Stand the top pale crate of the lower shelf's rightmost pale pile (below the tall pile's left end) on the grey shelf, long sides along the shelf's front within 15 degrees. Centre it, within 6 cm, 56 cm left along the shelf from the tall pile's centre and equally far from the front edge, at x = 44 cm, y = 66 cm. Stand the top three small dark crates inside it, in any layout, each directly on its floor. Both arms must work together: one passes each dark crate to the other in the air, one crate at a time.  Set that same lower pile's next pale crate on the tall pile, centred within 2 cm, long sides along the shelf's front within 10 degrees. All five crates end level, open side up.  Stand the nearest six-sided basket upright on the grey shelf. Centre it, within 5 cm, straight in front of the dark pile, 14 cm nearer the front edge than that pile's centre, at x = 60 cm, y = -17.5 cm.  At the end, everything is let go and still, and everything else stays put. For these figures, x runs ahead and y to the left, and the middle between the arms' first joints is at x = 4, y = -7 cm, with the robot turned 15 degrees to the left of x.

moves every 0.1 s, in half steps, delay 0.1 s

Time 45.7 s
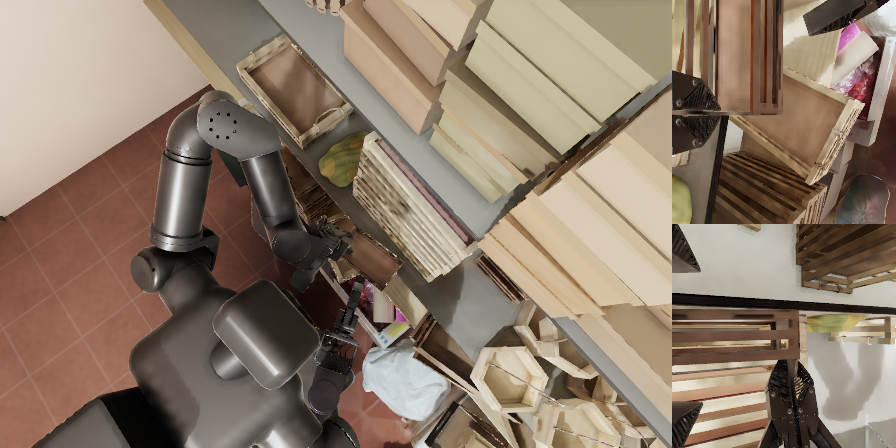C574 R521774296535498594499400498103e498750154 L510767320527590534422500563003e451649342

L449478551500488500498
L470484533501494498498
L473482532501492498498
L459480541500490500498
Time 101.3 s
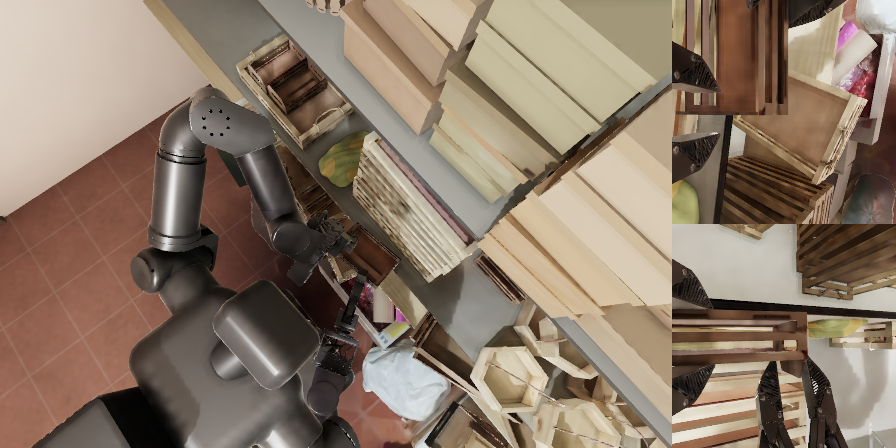C574 R522774296535502594501400502048e498750153 L511767321529590532426500567033e450648343

L500500500500500500473
L500500500500500500492
hold
hold
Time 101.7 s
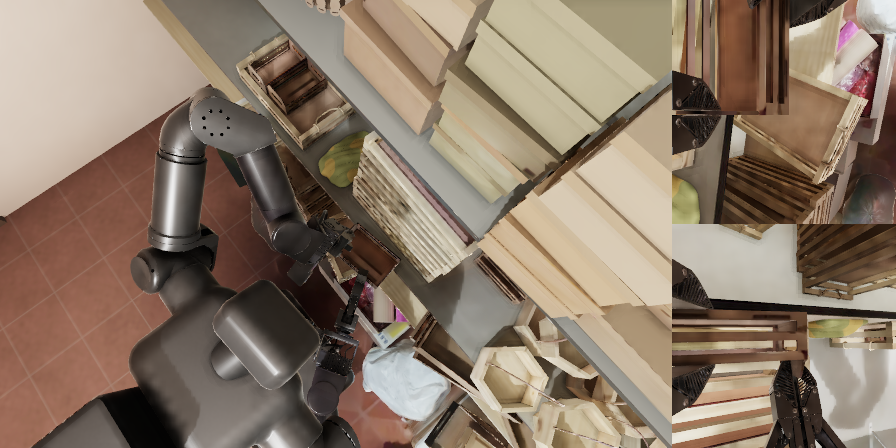C574 R522774296535502594501400502048e498750153 L511767322529590532426500567003e450648343

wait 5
R500500500500500500540
R500500500500500500540
R500500500500500500540
R500500500500500500535
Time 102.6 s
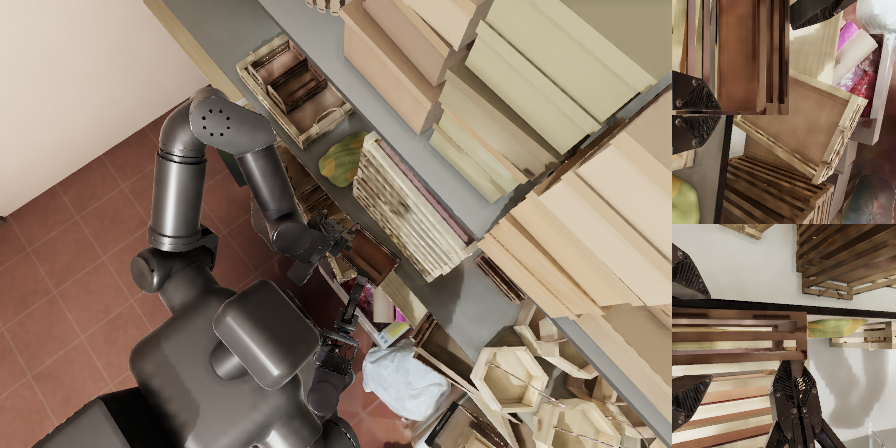C574 R521774296535502594501400502075e498750153 L511767322529590532426500567003e450648343

R500500500500500500520
R500500500500500500512
hold
hold
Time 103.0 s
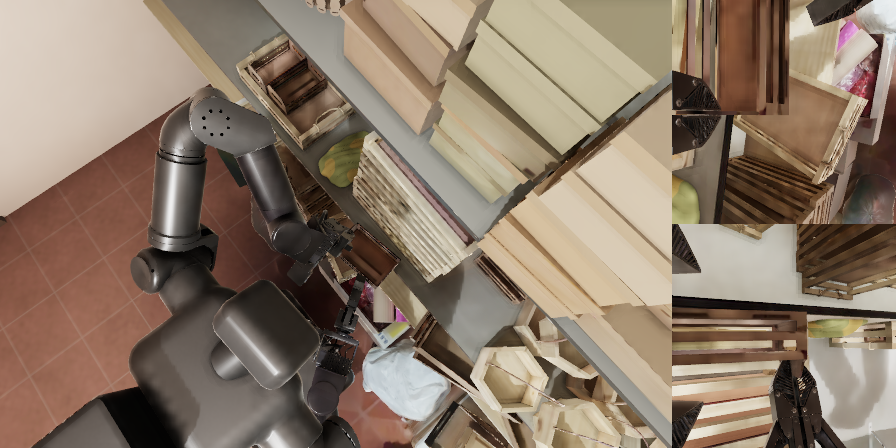C574 R521774296535502594501400502103e498750153 L511767322529590532426500567003e449648343

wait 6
L478492519500494500498
L457484537500488500498
L447478550500486500498
L447476553501486498498
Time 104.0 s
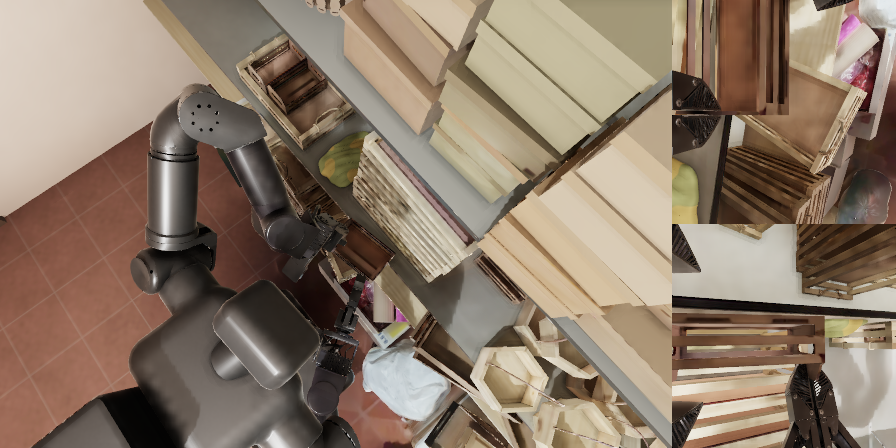C574 R521774296535502594501400502103e498750153 L505766326527590533423500564003e443647344

L449474554501484498498
L449474551501484498498
L450474553501484498498
L449474551501484498498
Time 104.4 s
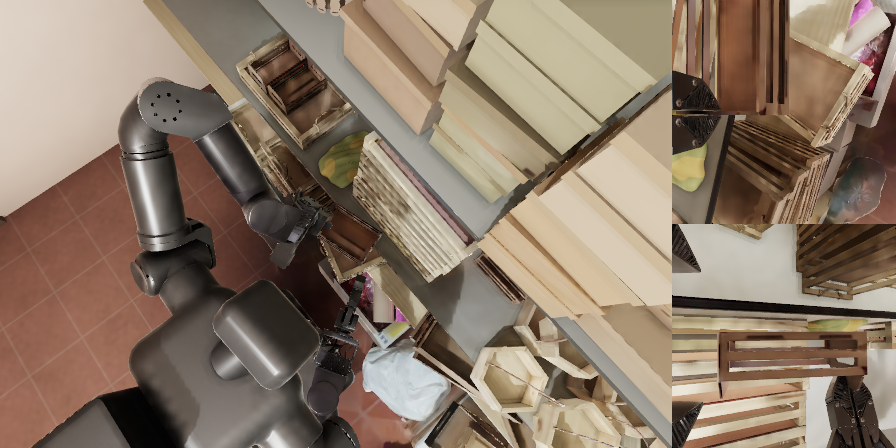C574 R521774296535502594501400502103e498750153 L494762336524590536417499556003e428643345

L450474553500486497498
L450474553500486497498
L452472554501484498498
L453472552501484498498
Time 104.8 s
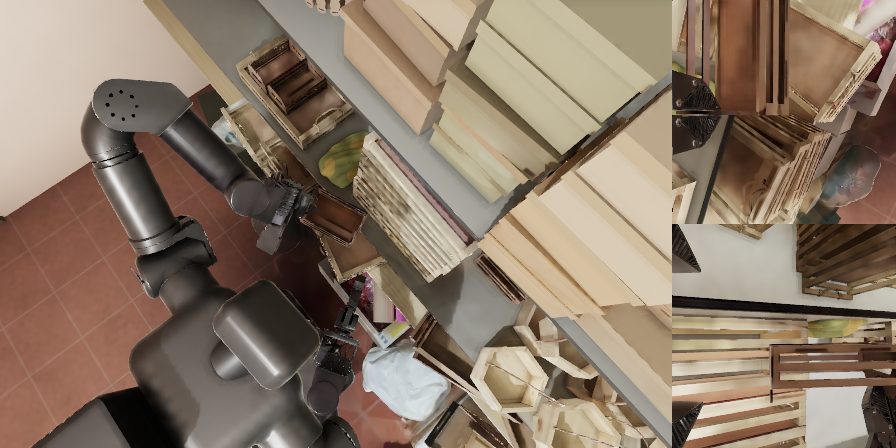C574 R521774296535502594501400502103e498750153 L483758345520590538412499548003e411641343

L457474557502482497498
L459474561501480496498
L467478550501482498498
L472478557501478498498
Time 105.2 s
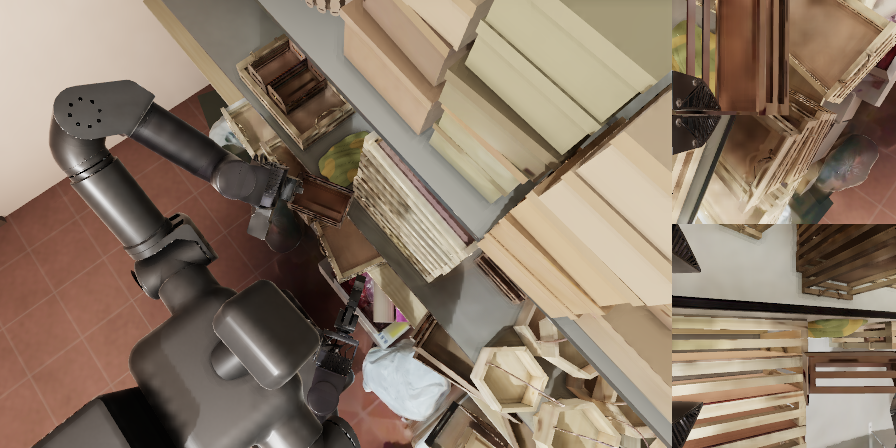C574 R521774296535502594501400502103e498750153 L474754355516590540407499538003e400639337

L470482563501476498498e471504488
L480486550501482498498
L485490549501478498498
L486490562500470500498
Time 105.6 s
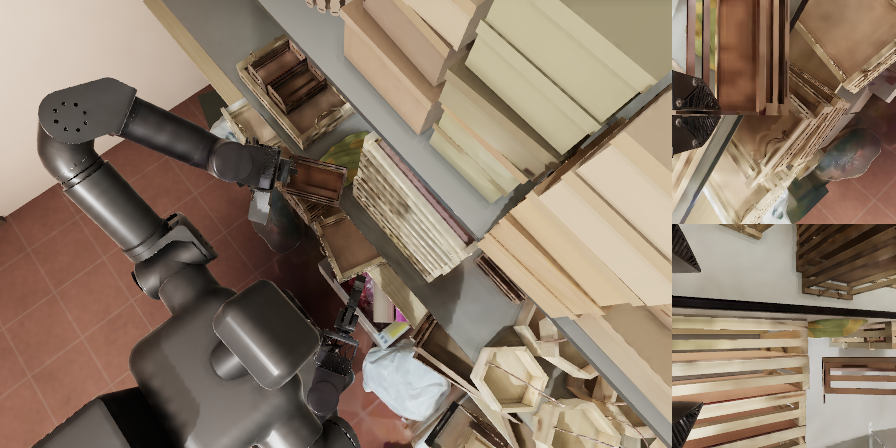C574 R521774296535502594501400502103e498750153 L469751366510590542403500524003e395639336

L493492572500464500498
L503496572501464498498
L508500569498464499498
L508502569497462500498
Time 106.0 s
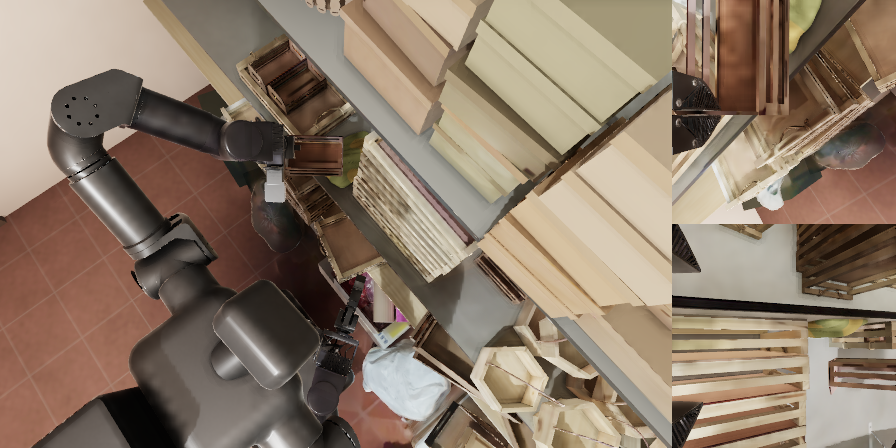C574 R521774296535502594501400502103e498750153 L468749380499590544400500499003e399642339

L510502570500462500498
L508504569500462500498
L507504568499464502498
L508502569500464500498
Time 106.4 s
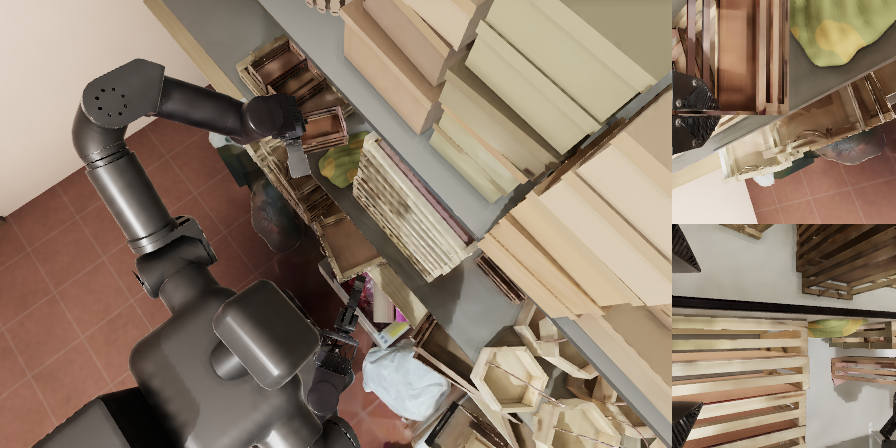C574 R521774296535502594501400502103e498750153 L469749394488590542404500472003e407646345

L507502563500466500498
L505504554499470502498
L505504544499476502498
L504502525500488500498
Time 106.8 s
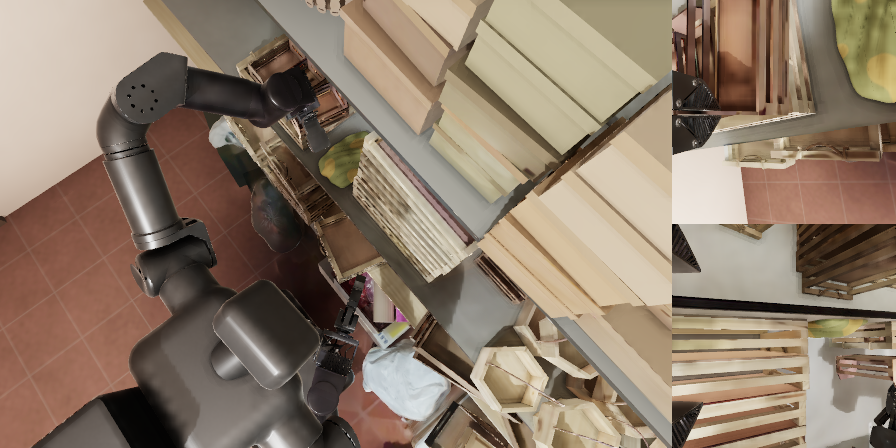C574 R521774296535502594501400502103e498750153 L471749406478590538413500451003e416649349

L501502518500490500498
L502500521500488500498
L503500522500488500498
L502500517500490500498
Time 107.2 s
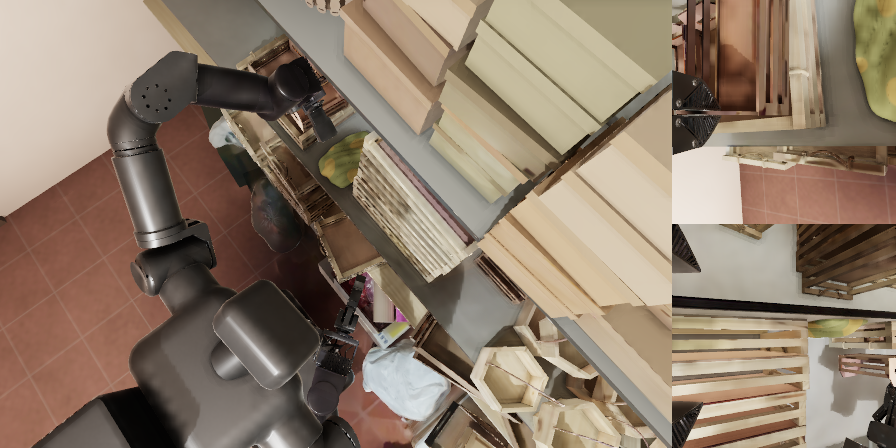C574 R521774296535502594501400502103e498750153 L471749411475590536417500444003e420651351

L502500514500492500498
L502500514500492500498
L500500513500492500498
L500498513500494500498
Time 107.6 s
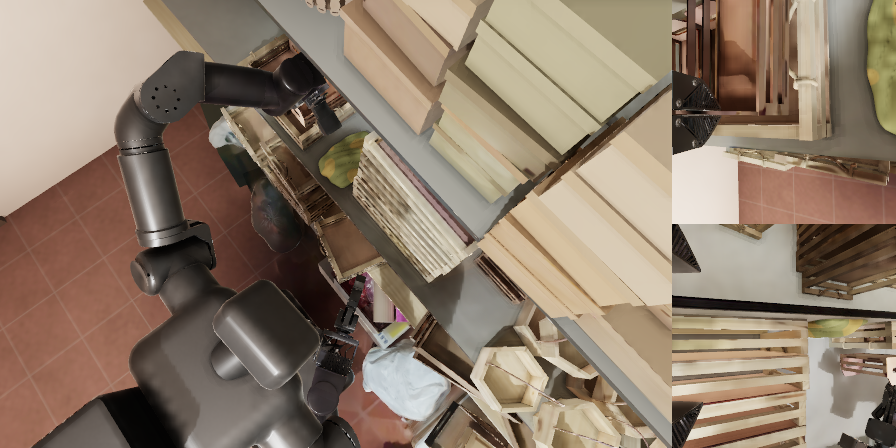C574 R521774296535502594501400502103e498750153 L471749414473590535420500440003e423652352

L502498511500494500498
L502500504
hold
hold
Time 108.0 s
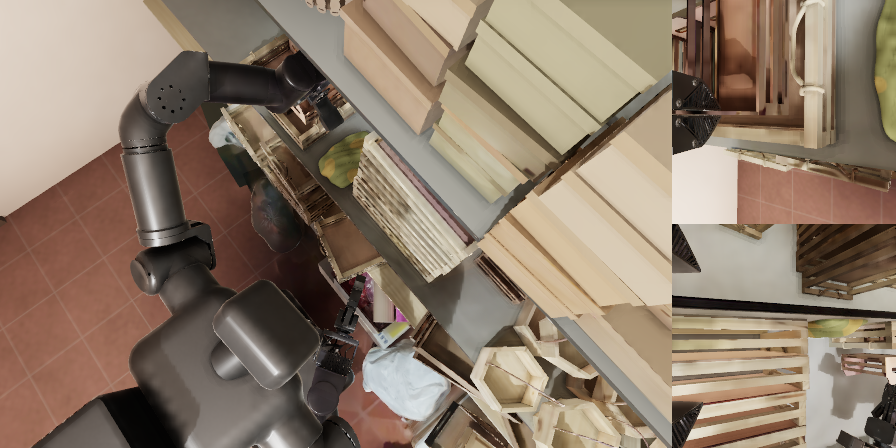C574 R521774296535502594501400502103e498750153 L471749415472590534422500437003e424653352

hold
L500530500
L499554502
L493556500
L494546501
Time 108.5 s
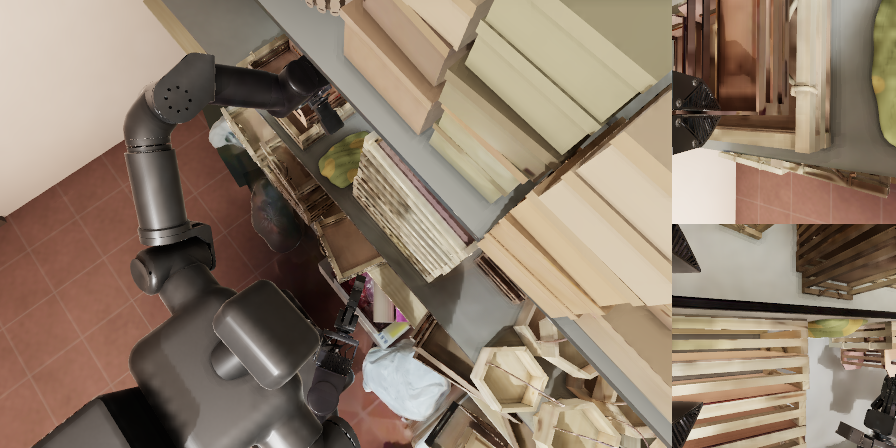C574 R521774296535502594501400502103e498750153 L471755416472590534422500437003e426656353

L497540500
L498538499
L498532499
L497524500
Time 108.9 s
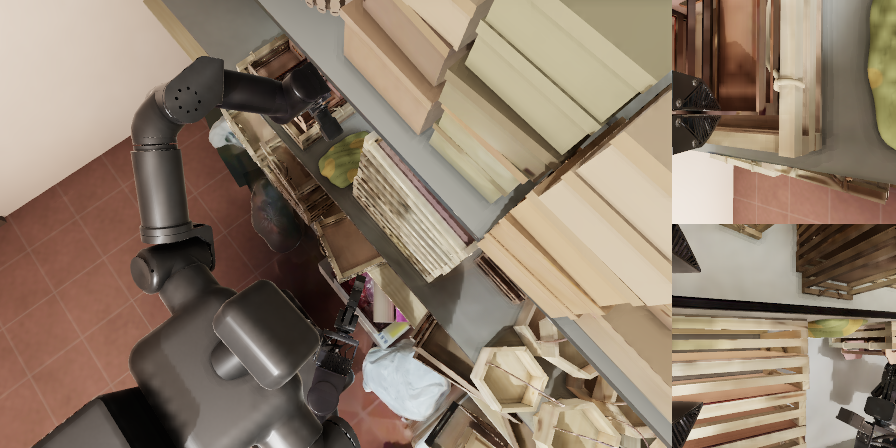C574 R521774296535502594501400502103e498750153 L471763416472590534422500437003e428659355

L499518502
L499512502
L500510500
L500512500
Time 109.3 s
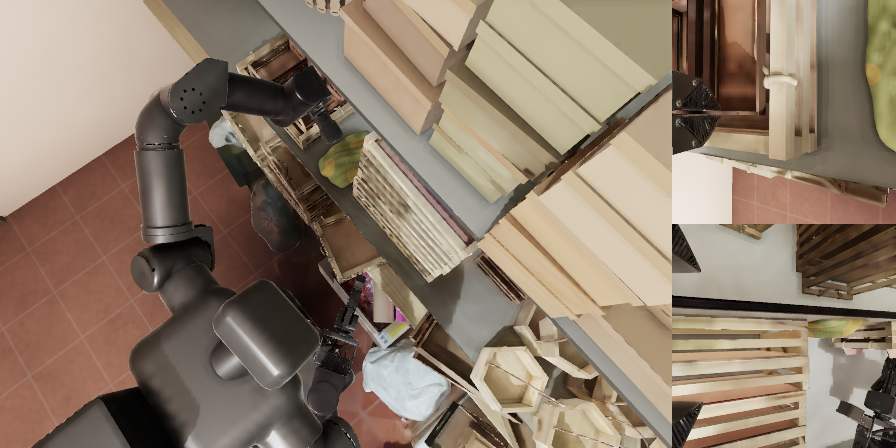C574 R521774296535502594501400502103e498750153 L471766415472590534422499437003e428661355

L499512502
L499512502
L500510503
L500506500
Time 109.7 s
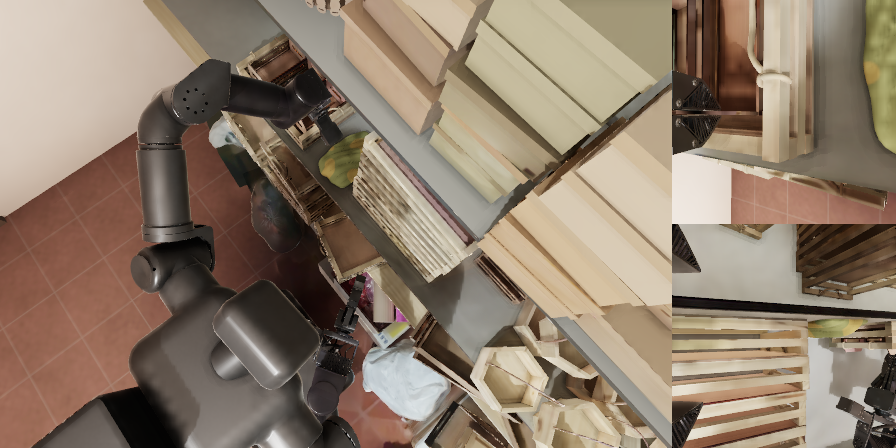C574 R521774296535502594501400502103e498750153 L471768415472590534422499437003e429662356

hold
hold
hold
L502500501500500500515
L500500500500500500515
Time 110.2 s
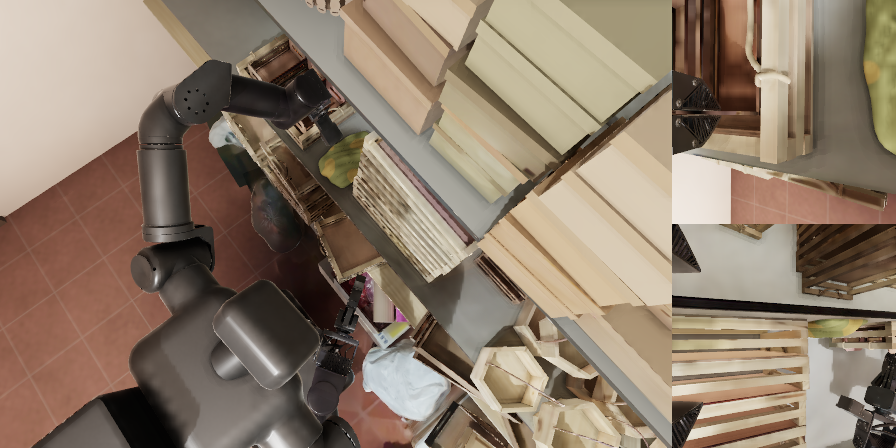C574 R521774296535502594501400502103e498750153 L471769416472590534422499437004e429662356

L500500500500500500512
L500500500500500500505
hold
hold
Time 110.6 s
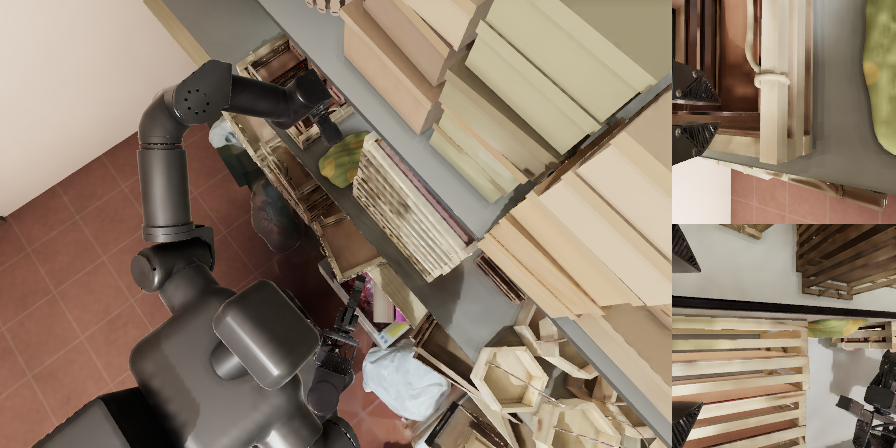C574 R521774296535502594501400502103e498750153 L471769416472590534422500437016e429662356

hold
L500470500
L500440500
L488426466501500498531
L470430430501500498531
L465434411500502500523
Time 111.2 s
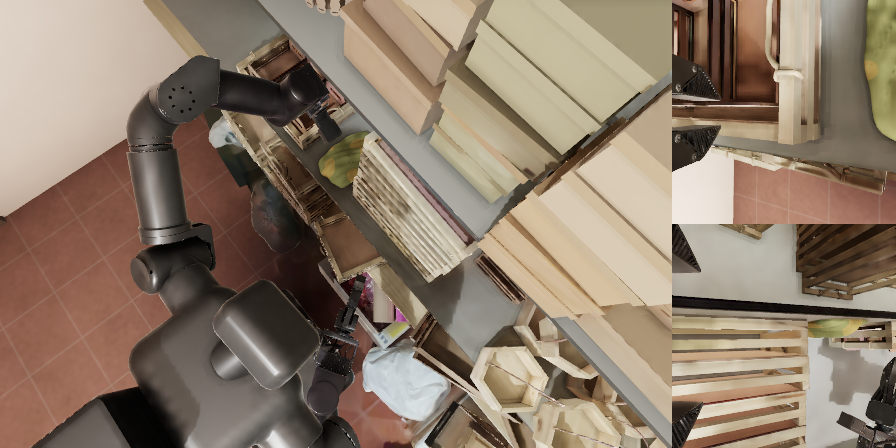C574 R521774296535502594501400502103e498750153 L469759411472590534422499437031e424656353

L466430409501500498508
L483456447
L496480485
L497498500
